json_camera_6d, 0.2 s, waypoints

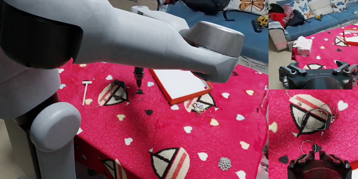R 19 -20 1027, 0 68 73, 4 -73 68, 13. L -351 -307 1025, 67 5 74, 55 63 -54, 102. Camera 780, 0 -68 -73
{"right": {"position": [0.019, -0.020, 1.027], "rotation": [-0.999, -0.024, 0.028, 0.037, -0.733, 0.679], "gripper": 0.013}, "left": {"position": [-0.351, -0.307, 1.025], "rotation": [0.500, -0.771, -0.394, 0.550, 0.635, -0.543], "gripper": 0.102}}

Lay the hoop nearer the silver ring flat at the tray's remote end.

{"right": {"position": [0.020, -0.009, 1.037], "rotation": [-0.999, -0.023, 0.029, 0.036, -0.731, 0.682], "gripper": 0.012}, "left": {"position": [-0.351, -0.307, 1.025], "rotation": [0.500, -0.771, -0.394, 0.550, 0.635, -0.543], "gripper": 0.102}}
